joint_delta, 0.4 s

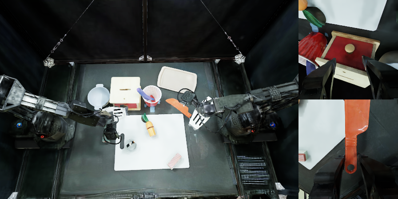R joints 4 -23 42 -9 62 50, 5 -220 140, 12 13 -98, 75 -66 0, 22. L joints -6 -5 43 46 41 47, 75 124 100, 44 -35 -83, 4 93 -37, 50. Camera -239 9 919, 40 -3 -91, -3 -100 1

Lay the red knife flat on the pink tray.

R352509514522470358478 L500500500500500500499
